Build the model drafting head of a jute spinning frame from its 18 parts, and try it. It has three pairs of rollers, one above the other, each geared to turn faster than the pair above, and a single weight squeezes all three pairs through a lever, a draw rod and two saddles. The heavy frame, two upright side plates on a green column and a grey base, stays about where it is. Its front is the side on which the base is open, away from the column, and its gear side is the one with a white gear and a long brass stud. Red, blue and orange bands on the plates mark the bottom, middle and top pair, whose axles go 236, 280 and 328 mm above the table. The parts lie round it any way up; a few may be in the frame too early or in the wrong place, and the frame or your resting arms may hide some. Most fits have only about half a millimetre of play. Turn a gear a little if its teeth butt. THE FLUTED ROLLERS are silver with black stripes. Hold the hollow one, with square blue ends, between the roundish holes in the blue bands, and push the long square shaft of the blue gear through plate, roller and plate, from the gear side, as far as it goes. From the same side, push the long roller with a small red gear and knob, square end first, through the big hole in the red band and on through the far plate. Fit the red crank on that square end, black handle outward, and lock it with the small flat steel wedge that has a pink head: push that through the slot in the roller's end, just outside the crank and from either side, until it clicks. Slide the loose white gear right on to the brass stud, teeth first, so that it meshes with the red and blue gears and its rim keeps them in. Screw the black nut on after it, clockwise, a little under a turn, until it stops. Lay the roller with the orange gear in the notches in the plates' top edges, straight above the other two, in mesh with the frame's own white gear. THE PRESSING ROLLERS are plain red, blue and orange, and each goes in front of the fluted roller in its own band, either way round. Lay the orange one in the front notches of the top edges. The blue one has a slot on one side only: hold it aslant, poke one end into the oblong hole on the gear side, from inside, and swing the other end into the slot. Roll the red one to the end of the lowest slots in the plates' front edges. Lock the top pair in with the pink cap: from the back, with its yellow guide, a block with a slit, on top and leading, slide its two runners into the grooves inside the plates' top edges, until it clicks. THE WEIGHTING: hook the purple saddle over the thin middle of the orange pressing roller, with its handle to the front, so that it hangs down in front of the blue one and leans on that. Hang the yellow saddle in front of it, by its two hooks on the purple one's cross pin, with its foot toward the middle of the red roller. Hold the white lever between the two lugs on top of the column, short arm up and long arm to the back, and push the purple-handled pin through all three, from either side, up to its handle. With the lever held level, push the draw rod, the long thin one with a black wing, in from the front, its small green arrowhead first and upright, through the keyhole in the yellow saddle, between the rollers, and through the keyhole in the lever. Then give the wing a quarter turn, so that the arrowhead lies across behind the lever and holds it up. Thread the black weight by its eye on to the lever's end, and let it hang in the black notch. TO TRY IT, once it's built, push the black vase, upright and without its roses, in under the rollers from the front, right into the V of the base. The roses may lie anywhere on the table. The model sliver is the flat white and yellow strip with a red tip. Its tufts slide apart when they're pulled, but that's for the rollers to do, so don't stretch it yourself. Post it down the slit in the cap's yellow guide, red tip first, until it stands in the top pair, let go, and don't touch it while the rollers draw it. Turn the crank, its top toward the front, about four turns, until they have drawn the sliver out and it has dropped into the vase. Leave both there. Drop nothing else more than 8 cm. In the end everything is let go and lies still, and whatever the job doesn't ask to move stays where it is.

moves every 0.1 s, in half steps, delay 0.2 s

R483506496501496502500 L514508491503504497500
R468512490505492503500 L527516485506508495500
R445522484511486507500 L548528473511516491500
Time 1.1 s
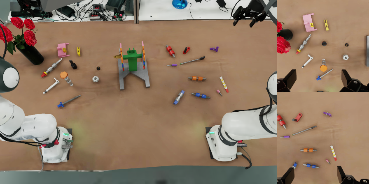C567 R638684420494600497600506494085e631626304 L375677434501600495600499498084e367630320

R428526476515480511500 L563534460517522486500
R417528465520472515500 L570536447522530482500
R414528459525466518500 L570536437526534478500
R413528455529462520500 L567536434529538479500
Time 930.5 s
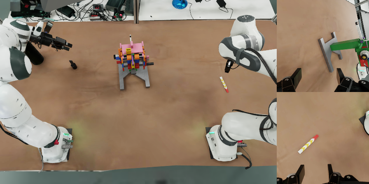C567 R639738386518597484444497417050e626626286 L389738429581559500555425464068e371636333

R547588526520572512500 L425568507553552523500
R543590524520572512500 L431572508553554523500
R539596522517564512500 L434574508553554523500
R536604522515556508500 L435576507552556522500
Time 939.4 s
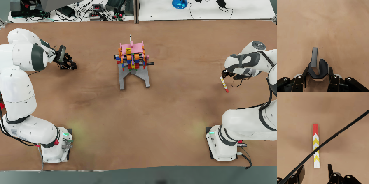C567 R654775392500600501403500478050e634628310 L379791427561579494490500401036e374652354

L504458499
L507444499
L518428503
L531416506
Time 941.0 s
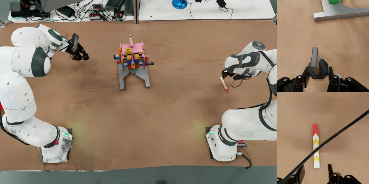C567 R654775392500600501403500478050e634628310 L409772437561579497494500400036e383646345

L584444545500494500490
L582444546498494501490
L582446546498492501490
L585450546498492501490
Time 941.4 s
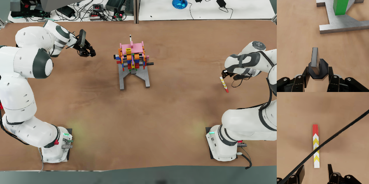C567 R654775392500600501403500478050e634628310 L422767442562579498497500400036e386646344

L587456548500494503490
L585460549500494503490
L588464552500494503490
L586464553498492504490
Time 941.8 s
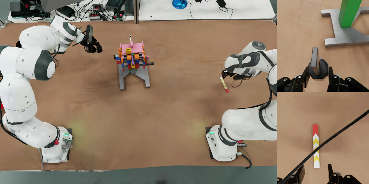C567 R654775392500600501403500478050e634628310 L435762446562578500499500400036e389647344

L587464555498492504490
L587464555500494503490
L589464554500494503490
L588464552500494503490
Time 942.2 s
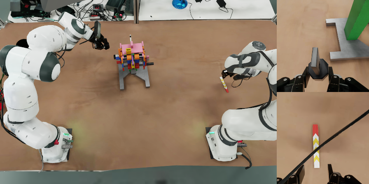C567 R654775392500600501403500478050e634628310 L449758451562578501502500400036e394649345

L588464552498492504490
L589464551498494504490
L588464549499494506490
L589464548501494504490
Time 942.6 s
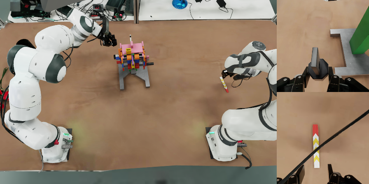C567 R654775392500600501403500478050e634628310 L462755455562578502504499400036e398653346

L587464545501492504490e518538524
L580466543501492504490
L555470538500492503490
L542470532501494502490
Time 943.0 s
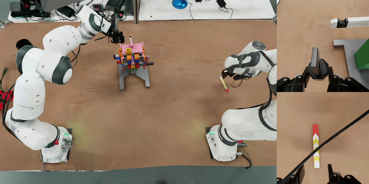C567 R654775392500600501403500478050e634628310 L476753458562579503505499400036e402658348

L534472529501494502490
L533472524500492503490
L534472522500492503490
L527474519501494504490
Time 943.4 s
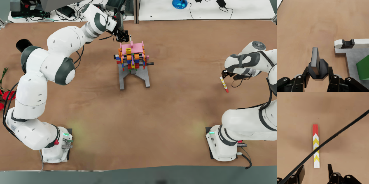C567 R654775392500600501403500478050e634628310 L482751459562578503507499400036e404660349

L517476514503494503490
L509478511503494503490
L504478505501494502490
L502478499
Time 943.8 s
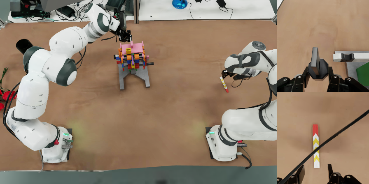C567 R654775392500600501403500478050e634628310 L486751458562579504508499400036e406661349

L501478494
L499476496
L497472497
L497468500
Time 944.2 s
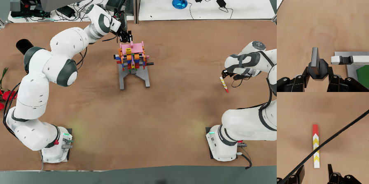C567 R654775392500600501403500478050e634628310 L487752457561579504508499400036e406661348

L496466501
L494466502
L494466502
L494466502
L496466501
L494470499
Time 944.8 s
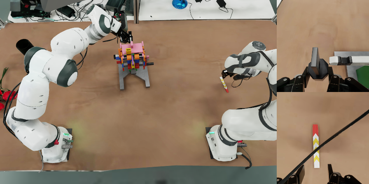C567 R654775392500600501403500478050e634628310 L487752457561579505509499400036e407660348

L494480499
L493490501
L491494502
L493496504
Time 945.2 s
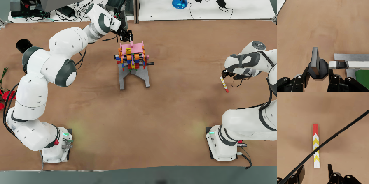C567 R654775392500600501403500478050e634628310 L488748457562579506510499400036e406659347

L494494502
L495494504
L495494504
L494492505
L494494505
L494494505
L494492505
L494492505
L496492498
L498490494
L498490494
L499488490
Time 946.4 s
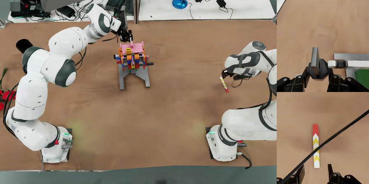C567 R654775392500600501403500478050e634628310 L488749457561579505510499400036e406659347

L500486487
L499488490
L498490491
L496492495
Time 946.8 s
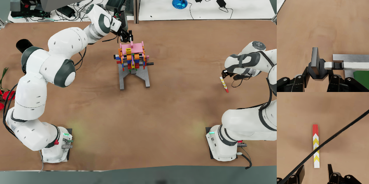C567 R654775392500600501403500478050e634628310 L488748455562578505510499400036e406658346

L496492498
L497492500
L497492500
L497494500
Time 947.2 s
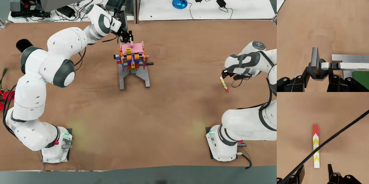C567 R654775392500600501403500478050e634628310 L488748454562578505510499400036e405657346

L497494500
L497494500
L498492501
L498492501
L498492501
L498494501
L498496501
hold
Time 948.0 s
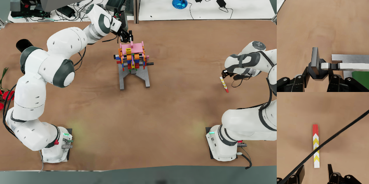C567 R654775392500600501403500478050e634628310 L488747455561579505510499400036e405657345

hold
hold
hold
hold
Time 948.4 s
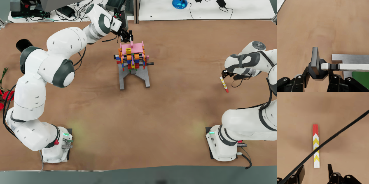C567 R654775392500600501403500478050e634628310 L488747455561579506510499401036e405657345

L497502497
L496502495
L496502493
L498502488
L500500487
L500498487
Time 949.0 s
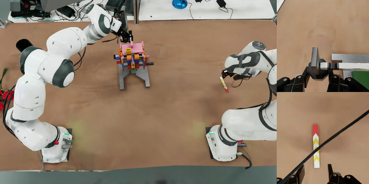C567 R654775392500600501403500478050e634628310 L488747454561579506511499401036e405656345

L500498487
L500498487
L501500489
L502500493
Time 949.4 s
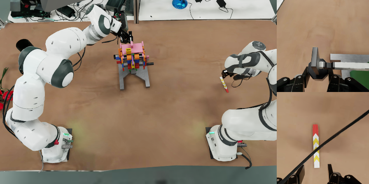C567 R654775392500600501403500478050e634628310 L488747452561579505511499401036e405655344

L502500496
hold
hold
L501500494
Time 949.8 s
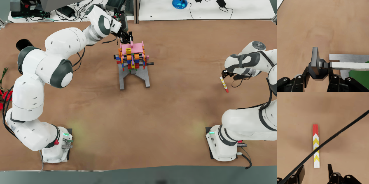C567 R654775392500600501403500478050e634628310 L488747452561579505511498401036e404655344

L502500490502502499490
L501500486
L501500486
L500498484
L500498484
L501502489
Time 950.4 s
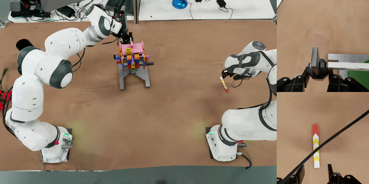C567 R654775392500600501403500478050e634628310 L488747450561579505511498401036e404654343

L502506490
L502508496
L503510497
L503506500
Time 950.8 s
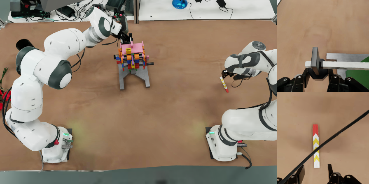C567 R654775392500600501403500478050e634628310 L488748448560579505511498401036e404653342

L503504500
L503504500
L503504500
L503504500
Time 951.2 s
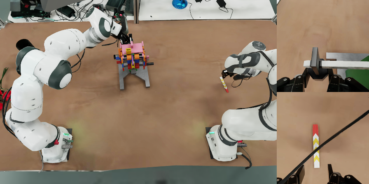C567 R654775392500600501403500478050e634628310 L488748448560580505511499401036e404653342

L503504500
L503502500
L503502500
hold
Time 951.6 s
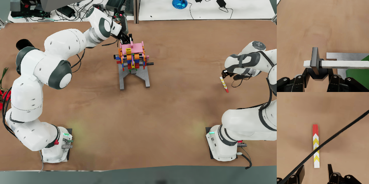C567 R654775392500600501403500478050e634628310 L488748448561579506510499401036e404653342

hold
hold
hold
hold
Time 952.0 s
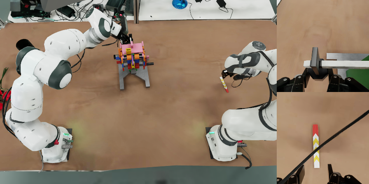C567 R654775392500600501403500478050e634628310 L488749448561579506510499401036e404653342

hold
L502506499
L500510500
L500514500
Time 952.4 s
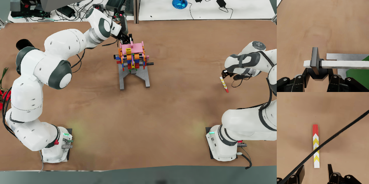C567 R654775392500600501403500478050e634628310 L488749448562579506510499401036e404653342

L500518500500498500490
L500522500
L503524500
L503524500
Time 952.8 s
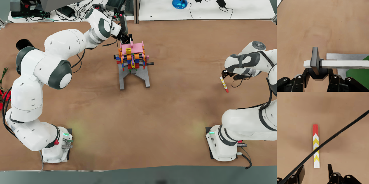C567 R654775392500600501403500478050e634628310 L488749448562578506511499401036e404653342

L502528499
L502528499
L500528500
L500528500
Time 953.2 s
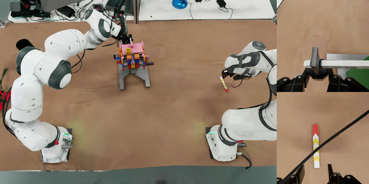C567 R654775392500600501403500478050e634628310 L488749448563578506511499401036e404653342

L500528500
L500528500
L500528500
L500526500
L500526500
L500524500
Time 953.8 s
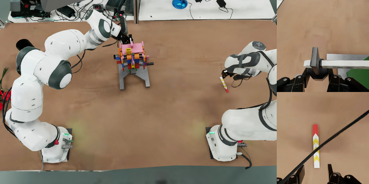C567 R654775392500600501403500478050e634628310 L488750448563578507511499401036e404653342

L500524500
L500524500
L500524500
L500524500
L500524500
L500524500
L500524500
L500524500
L500514500
L500506500500500500490
L500506500500500500525
L500506500500500500525
L500506500500500500525
L501504502500500500519
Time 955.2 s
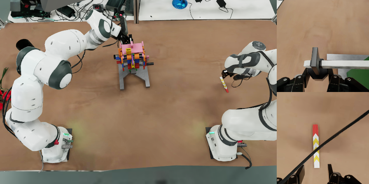C567 R654775392500600501403500478050e634628310 L488750448563578507511499401042e405653342

L501492507502500499507
L502484509
L501480510
L501480510
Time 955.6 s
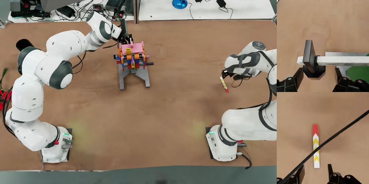C567 R654775392500600501403500478050e634628310 L488753447562578506510499401061e405654342

L501480510
L501480510
L502480509
L501482507
L501486504
L500488503
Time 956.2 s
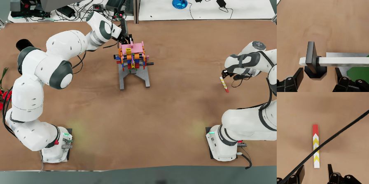C567 R654775392500600501403500478050e634628310 L488752448562578507511500401061e405654342

L500490500
L500490500
L500490500
L500490500
L500490500
L500490500
L500492500
L500496500
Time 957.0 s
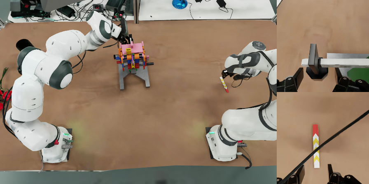C567 R654775392500600501403500478050e634628310 L488751448563578507511500401061e405654342

hold
hold
hold
hold
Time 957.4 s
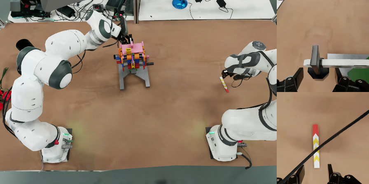C567 R654775392500600501403500478050e634628310 L488750449563577507511500401061e404653342

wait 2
L492490496
L482480497
L474470493
L467462491
L460460486
L455460483
L437460480498494507474
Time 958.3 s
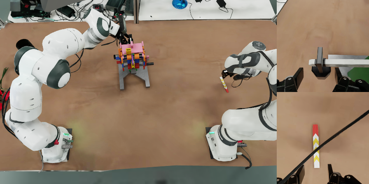C567 R654775392500600501403500478050e634628310 L486745450565576507511500401061e402651341

L422462479496488508474
L404470476495480509475
L392476473495476512491
L389482473496472514500
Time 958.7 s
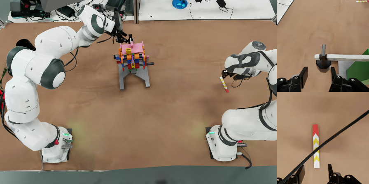C567 R654775392500600501403500478050e634628310 L479738450565575510516499401035e398646338

L389488473496472514500
L389490473496472514500
L389492473497474513500
L414494475499480511500
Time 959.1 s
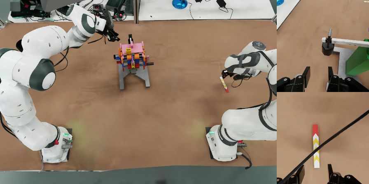C567 R654775392500600501403500478050e634628310 L464735448561577516528497404035e392640332

L416494477498482510500
L413494476498482510500
L401494478499478511500
L419494481499482511500
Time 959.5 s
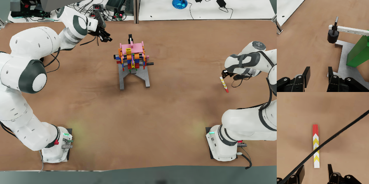C567 R654775392500600501403500478050e634628310 L452734447559578520537496407035e387636328

L417492478499484508500
L412492479499484508500
L400492479499482508500
L418494483499484508500
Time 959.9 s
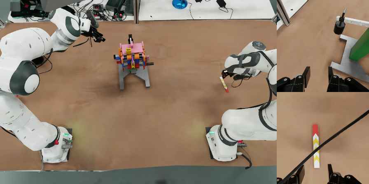C567 R654775392500600501403500478050e634628310 L441733446556580524544496411035e382633324

L414492481498482507500
L409490482498480507500
L399492482499476508500
L418492483499482508500
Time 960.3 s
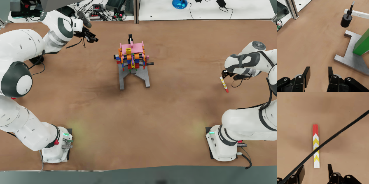C567 R654775392500600501403500478050e634628310 L429732445553581527552495415035e377631320

L417492481498482507500
L412490482499482506500
L401490484499480506500
L419492484499484506500
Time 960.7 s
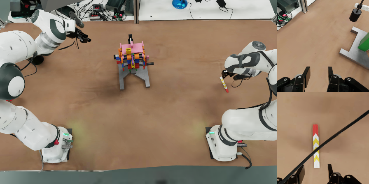C567 R654775392500600501403500478050e634628310 L417731444549582531559495420035e373629316

L415492482499484506500
L412492482499484506500
L402492482498482507500
L422492484499484506500
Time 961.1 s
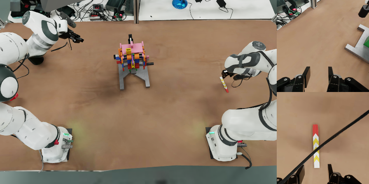C567 R654775392500600501403500478050e634628310 L405730443546582534565495424035e368628313

L419490484499482506500
L416490484499482506500
L403492484499478506500
L423492486499482506500
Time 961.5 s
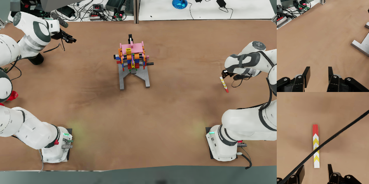C567 R654775392500600501403500478050e634628310 L393729442542583536571495430035e365627310

L419492484499482506500
L418492485499482506500
L405492486499480506500
L423494486501484504500
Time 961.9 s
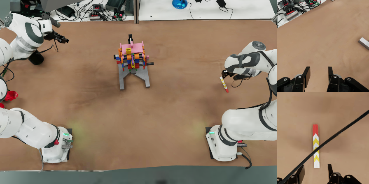C567 R654775392500600501403500478050e634628310 L381729441538584539577495436035e362627307

L420492486501482504500
L418492485501482504500
L408492486499480506500
L424494487499484506500
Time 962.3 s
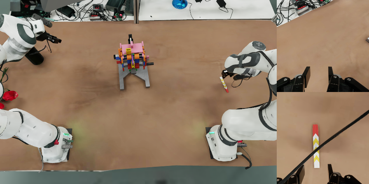C567 R654775392500600501403500478050e634628310 L369728441534584542582495443035e359627305

L422494487499484506500
L419494487499484506500
L408494486499482506500
L424494487501486504500
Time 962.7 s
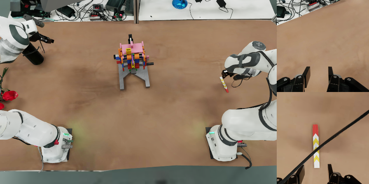C567 R654775392500600501403500478050e634628310 L357728440530585544586495450035e358627304

L423492489501484504500
L419492490499482506500
L406492490499478506500
L424492493499482506500
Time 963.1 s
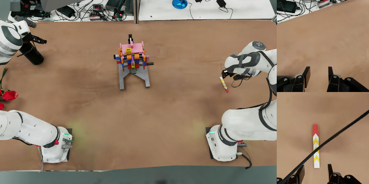C567 R654775392500600501403500478050e634628310 L346728438526585545590496457035e357627303

L420492494499482506500
L415492498499482506500
L402492498499480506500
L418494501498484507500
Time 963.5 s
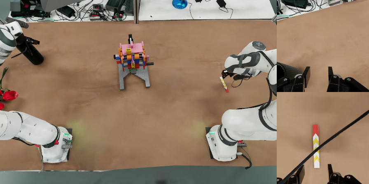C567 R654775392500600501403500478050e634628310 L334728437522585547593495465035e356627302

L414498504498484507500
L410502505495482507500
L397506505495480507500
L415508508495482507500
